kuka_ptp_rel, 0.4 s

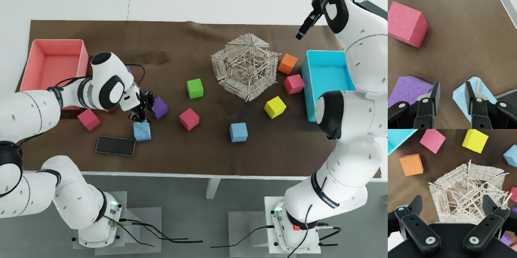R joints 11 11 -19 -82 17 86 121, 595 -382 338, -10 22 -97, -79 58 21, 88. L joints -57 -26 31 -154 -11 133 99, 332 193 128, -15 -34 -93, -90 44 -2, 36. Camera -175 9 1197, 39 0 -92, 3 -100 1

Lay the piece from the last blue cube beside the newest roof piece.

R: GRIP(87.6)
L: PTP_REL {A1 -0.44, A2 1.79, A3 5.93, A4 0.13, A5 0.05, A6 -2.18, A7 8.48}
L: GRIP(35.6)
